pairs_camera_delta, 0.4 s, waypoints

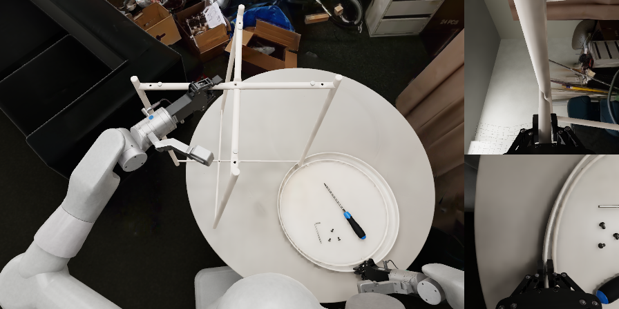R 428 395 1005, -45 17 88, -19 -98 10, 5. L -37 -166 698, 78 -60 18, 7 36 93, 16. Camera 1113, 0 -39 -92

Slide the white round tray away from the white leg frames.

R: position x=+0 y=+7 z=-9 rotation rx=+0.1 ry=-0.1 rz=+0.0 grip=-5 | L: position x=+0 y=+2 z=-1 rotation rx=-0.1 ry=+0.0 rz=+0.1 grip=-16
